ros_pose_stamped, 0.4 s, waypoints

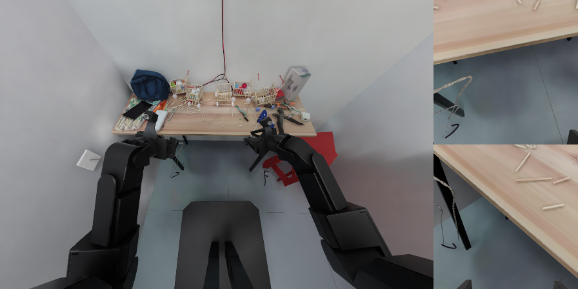R 495 -112 178, 61 61 -50, 71 -71 1, 46. L 456 212 223, 69 -17 -70, -25 -97 -1, 79. Base. Camera 218 27 608, 49 0 -87, -1 -100 0
right_pose: {position: {x: 0.4955, y: -0.1123, z: 0.1785}, orientation: {x: -0.800, y: -0.333, z: -0.463, w: 0.189}}
right_gripper: {position: 0.0455}
left_pose: {position: {x: 0.4562, y: 0.2118, z: 0.2230}, orientation: {x: 0.915, y: -0.115, z: 0.383, w: 0.044}}
left_gripper: {position: 0.0790}
base: {forward: 0.0000, left: 0.0000, turn_left: 0.000}

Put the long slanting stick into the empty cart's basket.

right_pose: {position: {x: 0.4956, y: -0.1125, z: 0.1783}, orientation: {x: -0.800, y: -0.332, z: -0.462, w: 0.189}}
right_gripper: {position: 0.0460}
left_pose: {position: {x: 0.4562, y: 0.2119, z: 0.2230}, orientation: {x: 0.915, y: -0.114, z: 0.384, w: 0.044}}
left_gripper: {position: 0.0800}
base: {forward: 0.0196, left: -0.0074, turn_left: 0.000}
